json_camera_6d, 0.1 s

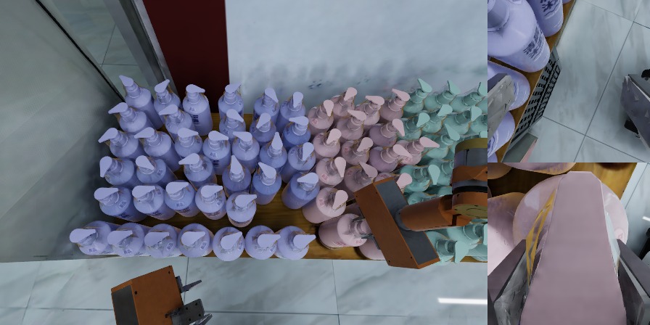R 284 155 546, -2 36 93, 30 89 -34, 32. L -84 263 432, 42 15 90, 38 87 -32, 53. Camera 750, 2 -36 -93
{"right": {"position": [0.284, 0.155, 0.546], "rotation": [0.953, -0.276, 0.128, 0.304, 0.891, -0.338], "gripper": 0.032}, "left": {"position": [-0.084, 0.263, 0.432], "rotation": [0.828, -0.472, -0.303, 0.376, 0.868, -0.324], "gripper": 0.053}}

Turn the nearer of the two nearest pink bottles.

{"right": {"position": [0.283, 0.160, 0.549], "rotation": [0.956, -0.265, 0.126, 0.293, 0.895, -0.337], "gripper": 0.052}, "left": {"position": [-0.084, 0.260, 0.431], "rotation": [0.823, -0.478, -0.307, 0.382, 0.865, -0.324], "gripper": 0.052}}
